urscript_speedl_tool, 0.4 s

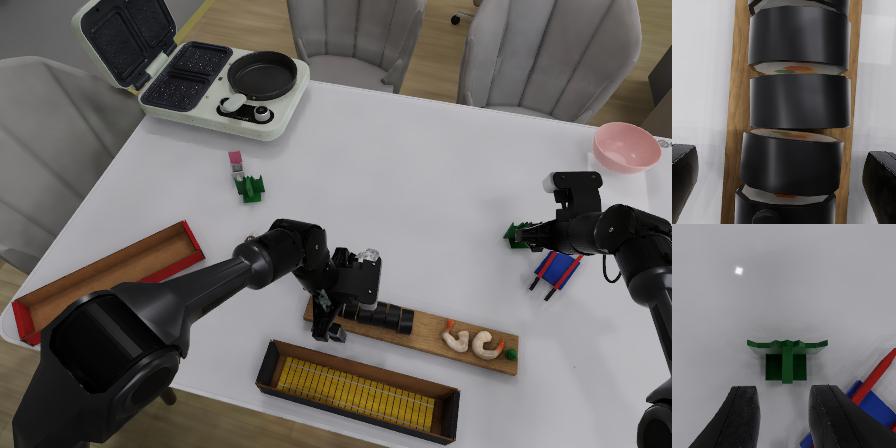R 351 612 384, -2 84 54, 100 0 4, 24. L 16 673 274, 33 94 -7, -25 1 -97, 82. Camera 695, 0 83 55, 100 0 0

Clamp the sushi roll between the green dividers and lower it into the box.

speedl(in_tool([0.000, 0.000, 0.000, 0.00, 0.00, 0.00]), a=5) # right
rq_move(182) # right
speedl(in_tool([-0.056, 0.002, -0.096, 0.00, 0.02, -0.01]), a=5) # left
rq_move(0) # left
